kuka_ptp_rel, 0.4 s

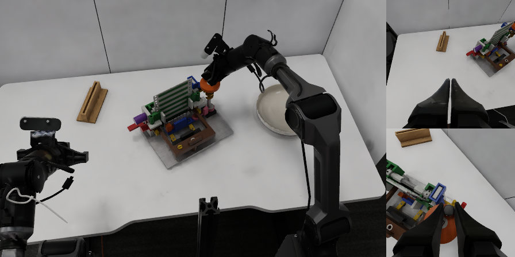R joints 17 120 -104 33 50 -58, 496 -83 182, 36 54 -76, 84 -55 0, 16. L joints -2 37 -48 -5 58 7, 198 284 295, 71 -10 -70, -14 -99 0, 0. Camera -291 43 1039, 57 -6 -82, -10 -99 0

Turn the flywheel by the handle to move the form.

R: PTP_REL {A1 0.02, A2 0.06, A3 -0.10, A4 -0.02, A5 0.03, A6 0.03}
R: GRIP(11.8)
